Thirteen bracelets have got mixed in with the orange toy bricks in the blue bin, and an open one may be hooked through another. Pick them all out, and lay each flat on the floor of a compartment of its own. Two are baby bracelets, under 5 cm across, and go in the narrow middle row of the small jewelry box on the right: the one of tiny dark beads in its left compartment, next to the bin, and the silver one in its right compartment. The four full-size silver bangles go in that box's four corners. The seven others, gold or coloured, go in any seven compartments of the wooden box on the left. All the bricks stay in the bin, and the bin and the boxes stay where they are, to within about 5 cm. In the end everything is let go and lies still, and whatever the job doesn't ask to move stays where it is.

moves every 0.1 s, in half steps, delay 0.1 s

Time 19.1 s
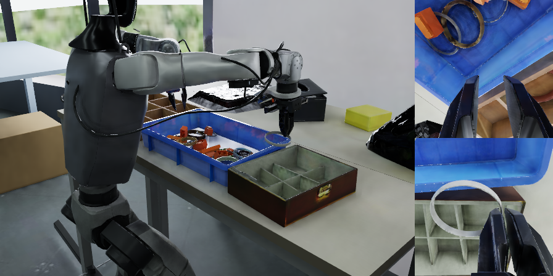C522 R549592477509600503578491562003e516539440 L480592534513599498401513502021e428541539

R594490400512566477497 L580498377490504497500
R590488402510562477497 L580498379490502497500
R576490416508552479497 L580498383490502497500
R564490425506546483497 L584498385490500497500
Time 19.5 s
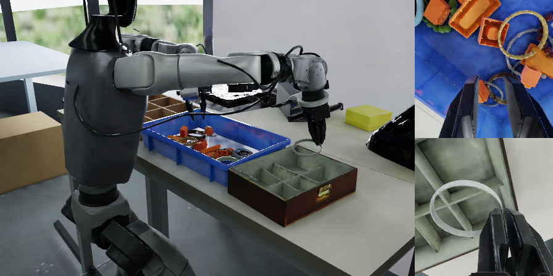C522 R565590461524597504593476528003e516539433 L495592509514598489401515509021e446544534

R546494445503534488497 L583498393492500497500
R534496458501524492497 L582498397492500497500
R516498478500512496497 L570498420494498497500
R509500487 L561496431493500495500
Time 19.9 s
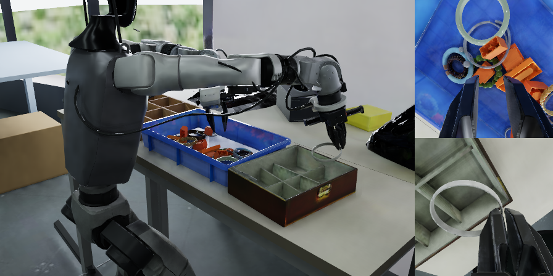C522 R574589452532595501595469508003e516540434 L510592485514597482402516511021e463546519

R503502492 L544496457
R501502492 L531496473498500496500
R499502494 L519498490
R499500494 L510498497
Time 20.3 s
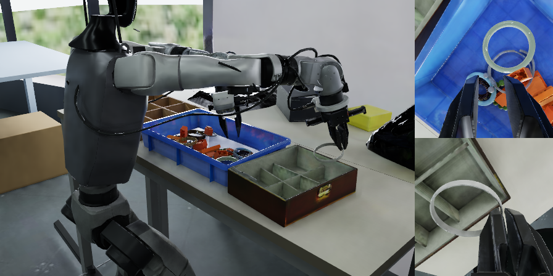C522 R574589452532595501595468508003e516540434 L516592479516597480402518510021e468547511

R501500492 L504498500
R501500492
R501500490 L504498500
R501500492 L504498500
R501500492
R501500492
R501500492
R501500492
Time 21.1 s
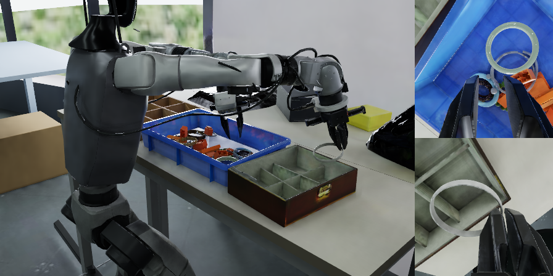C522 R574589452532595501594468508003e516540434 L516591479516597480402518510021e468547510

R501500492
R501500492
R501500492
R501500492
R501500492
R499500494
R499502494
R499502494
R501500494
R501500494
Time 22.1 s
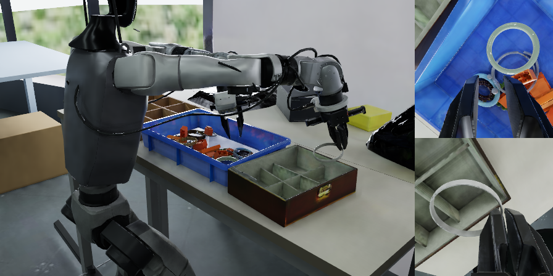C522 R574589452532595501595468508003e516540434 L516591479516597480402519510021e468546510

R501500492
R500502496
R500502496
R500502496
R500502496
R500506496498496498497 L494500499500494502500
R500510498500490498497 L490500497500488504500
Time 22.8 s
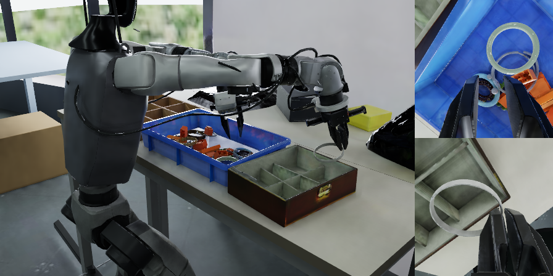C522 R574589452532595501594468508003e516540434 L516591479516597480402518510021e468546510

R500524502500484498497 L477502492499474510500
R501534506502480498497 L469502489497462514500
R500546504502484498497 L458502484494450519500
R501552506502490498497 L452502483494442521500
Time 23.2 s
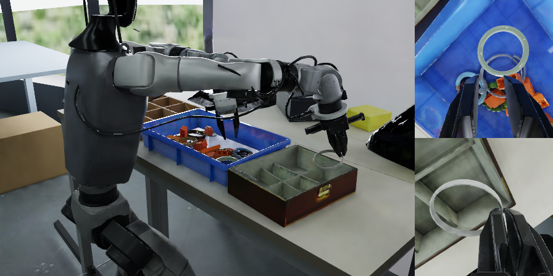C522 R574594452533595503593467516003e516542433 L513592478514598483401513494021e469547509

R502552502 L454502485494444521500
R502552500 L456504487494448519500
R504542498 L467502491496460515500
R504536496 L475502495495472511500
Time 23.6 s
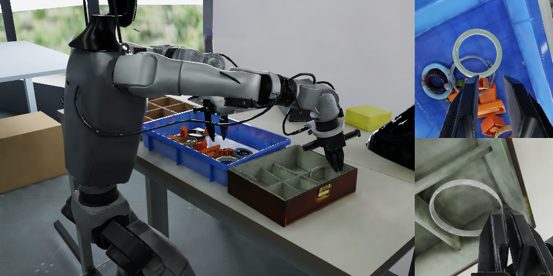C522 R573604453533594505592467519003e516547434 L506592475509598484407502464021e469547507

R504522496 L486502497497484506500
R503514494 L492502497496492504500
R502506496 L496502496
R500504496 L496504498
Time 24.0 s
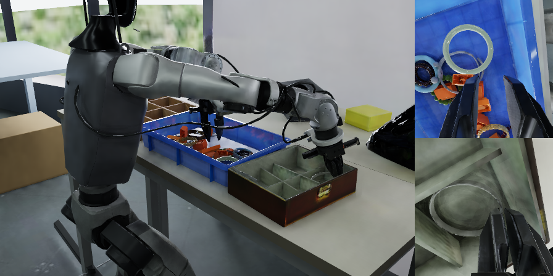C522 R574608453533594506592466519003e516550436 L504592474507598484411499455021e470548506

R500502496498500500514 L496504498
R499502494498500500507 L496502498
R501502492 L498502498
R501502494 L498502498
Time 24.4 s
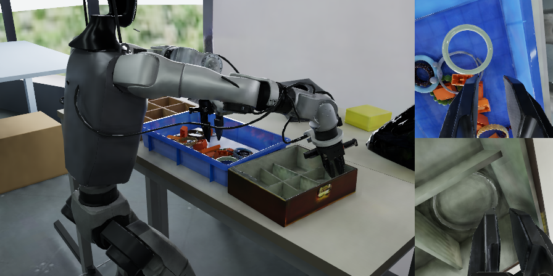C522 R574608453533594506592466519011e516550436 L504592474507598484411499455021e470548505

R501502492 L498502498
R499502494 L498502498
R497502494 L496502498
R497502494 L496502498
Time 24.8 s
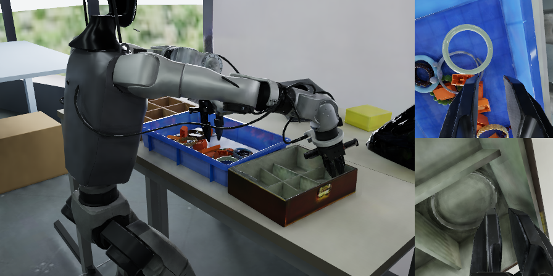C522 R574608453533594506592466519010e516550436 L504592474507598484411499455021e470548505

R499500494
R501496490
R501490490
R499474490
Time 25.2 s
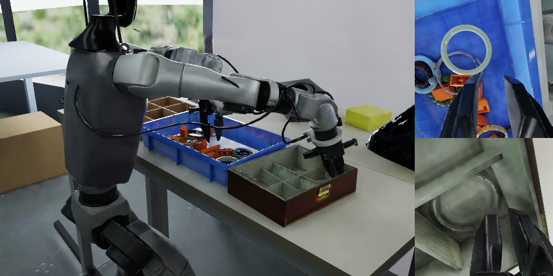C522 R574608453533594506592466520010e516550436 L503592474507598483411498455021e470548506

R497456492
R497442494
R496438496
R495450494
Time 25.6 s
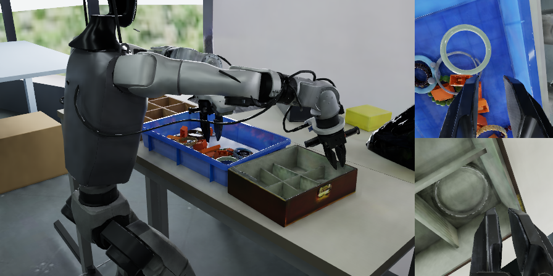C522 R574599453533594507592466519010e516545433 L503592474507598483411498455021e470548506

R495462492 Le500488502
R497482492 Le500488502
R499492492
R501498492
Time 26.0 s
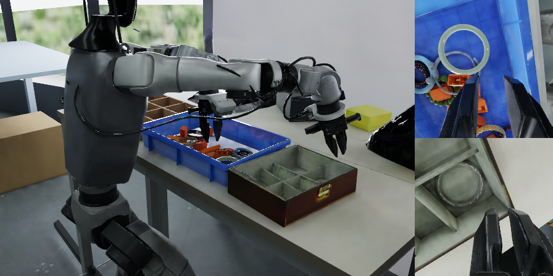C522 R573593453533594507592466519010e516542431 L503592474506598482411497454021e470547506

R501498494 L504500502
R501498494 L504498502
R501498494
R501498494
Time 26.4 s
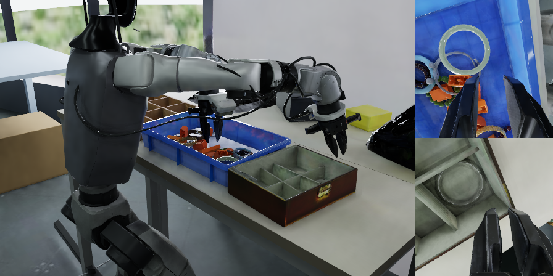C522 R573593453533594506592467519010e516542431 L503592474506598482411497454021e470547506

R501498494
R501498494
R501498494
R501498494
R502500496
hold
R502500496
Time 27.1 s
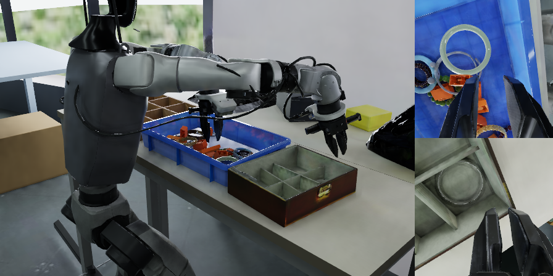C522 R573593453533594506592467519010e516542431 L503592474506598483411498454021e470547506

hold
hold
L502512500502506500500
L502522500502510500500
L504546496500516502500
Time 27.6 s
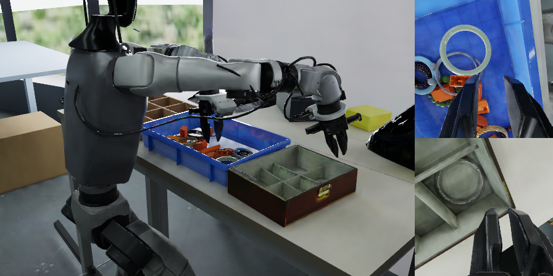C522 R573593453533594505592467519010e516542431 L503593474506598483410498456021e470547506

L506564495500520502500
L510568495502518500500
L510564497502512498500
L508554497502506498500
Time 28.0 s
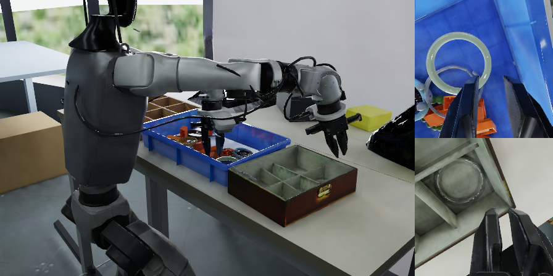C522 R573593452533594505592467519010e516542431 L504603473502598482406496466021e469552505

L506544499
L504530500
L502520500
L502510502
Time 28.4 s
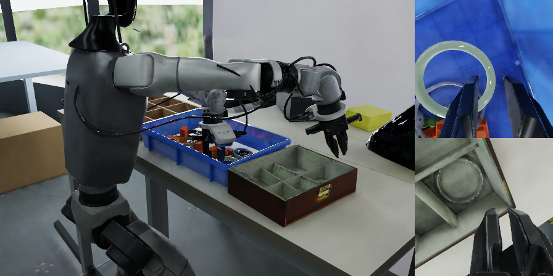C522 R573593452533594505592467519010e516542431 L504610472503598483406497467021e469556503

L502506502
L500504500500500500479
L500504500500500500478
L498504500500500500491
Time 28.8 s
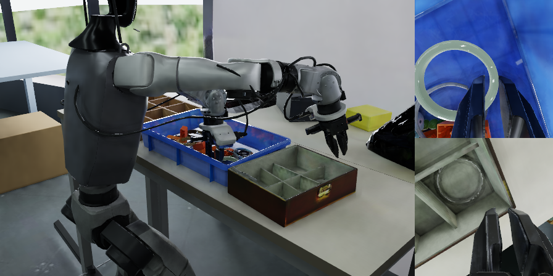C522 R573593452533594505592467519010e516542431 L505611472503598483406497467010e469557503

L498504500500500500491
L498504500500500500491
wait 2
L498498498
L498494498
L498478498
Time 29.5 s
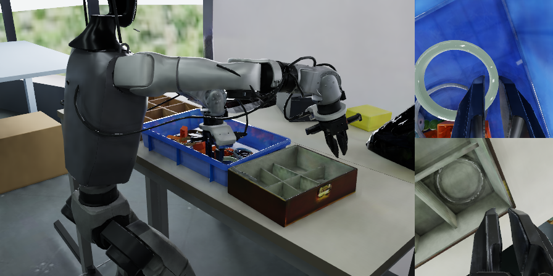C522 R573593452533594505592467519010e516542431 L505611472503598483406497467010e469556503

L500464500
L500442500
L496428496
L495426494
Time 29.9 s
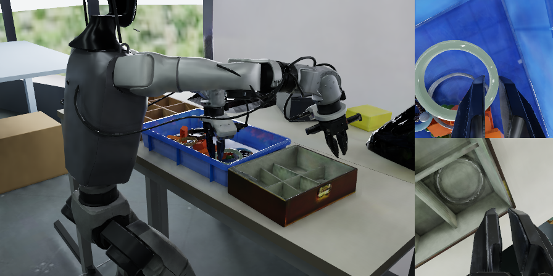C522 R573593452533594505592467519010e516542431 L505604473505599484406499467010e469553503

L493430495
L494448497
L496462496
L496482496
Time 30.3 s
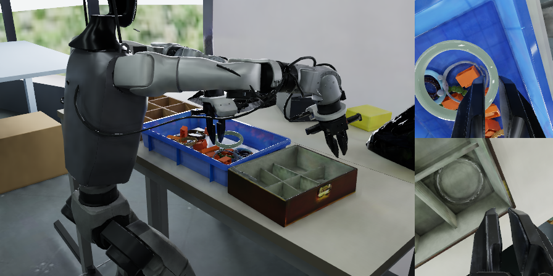C522 R573593452533594505592467519010e516542431 L505593472504599484405499468010e470545504

L498490498
L498496500
L498496500
L500496500
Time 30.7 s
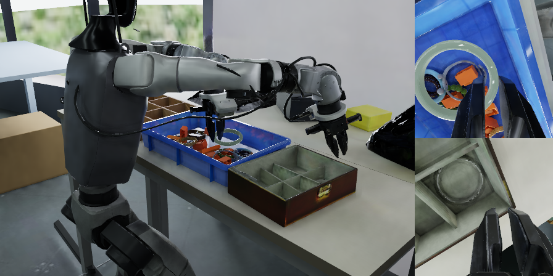C522 R573593452533594505592467519010e516542431 L505591472504599484405498468010e470544504

L500496500
hold
L500496500
hold
L500496500
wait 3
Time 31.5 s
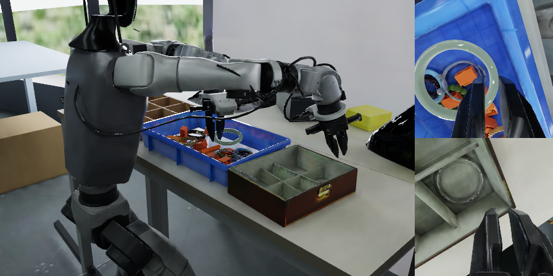C522 R573593452533594505592467519010e516541431 L505591472504598483406498467010e470544505

hold
R494500503500494502512 L493500507
R489500507500490502512 L485500514
R475500515500476504507 L467502526498504500491
R466502522501466508500 L453506535496506500491
